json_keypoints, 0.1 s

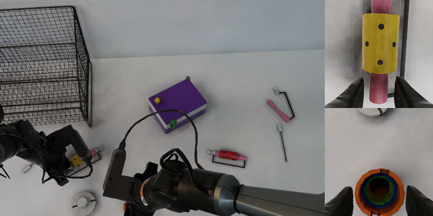R 164 47 103, 10 35 -93, 96 -26 0, 47. L 287 226 26, 7 -16 -99, -87 -49 1, 26. Camera 10 -6 783, 49 -3 -87, -6 -100 0
{"right": {"points": [152.2, 4.9, 215.3, 131.5, 55.4, 103.2, 196.1, 37.7, 103.4]}, "left": {"points": [278.1, 245.1, 144.5, 266.7, 215.2, 26.6, 306.6, 237.4, 26.0]}}

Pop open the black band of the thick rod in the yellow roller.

{"right": {"points": [152.0, 5.8, 218.0, 131.3, 54.5, 105.3, 195.4, 37.5, 105.7]}, "left": {"points": [276.2, 243.5, 133.9, 266.9, 214.6, 15.7, 306.0, 235.9, 15.8]}}
